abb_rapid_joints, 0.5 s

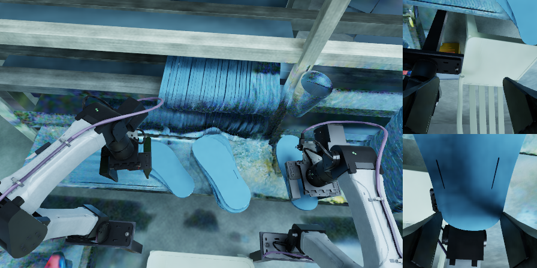R joints 2 59 57 -81 -1 -5, 126 -306 161, 12 2 -99, 13 -99 0, 78. L joints -27 75 67 -81 1 -37, 147 207 169, 0 -3 -100, 17 -99 3, 87. Camera -93 1 858, 50 1 -87, 7 -100 3
T_ROB_R: MoveAbsJ [2.1,59.0,56.8,-80.6,-0.6,-5.0], vmax, fine, tool0;
T_ROB_R: g_MoveTo 78.3;
T_ROB_L: MoveAbsJ [-27.0,74.9,67.2,-81.4,1.3,-36.6], vmax, fine, tool0;
T_ROB_L: g_MoveTo 86.7;

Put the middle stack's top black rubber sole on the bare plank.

T_ROB_R: MoveAbsJ [-17.7,62.2,45.4,-64.4,-2.9,-17.4], vmax, fine, tool0;
T_ROB_R: g_MoveTo 37.9;
T_ROB_L: MoveAbsJ [-44.4,82.6,78.8,-86.5,1.7,-63.5], vmax, fine, tool0;
T_ROB_L: g_MoveTo 86.8;
